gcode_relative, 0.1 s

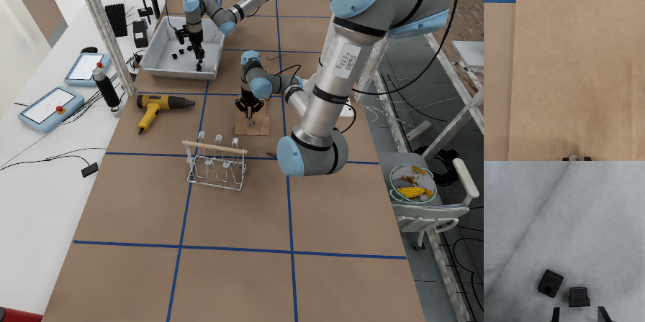R 655 -221 59, 0 0 -100, 47 -88 0, 41. L 371 164 32, 0 0 -100, -100 2 0, 17. Camera 377 1111 1000, 2 -57 -82, -100 -3 0

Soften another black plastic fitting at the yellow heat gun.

T1 G91 G1 X-17.0 Y3.4 Z19.1 A0.0 B0.0 C0.0 S40.5
T2 G91 G1 X0.4 Y0.3 Z11.3 A-0.2 B-0.1 C0.0 S16.3
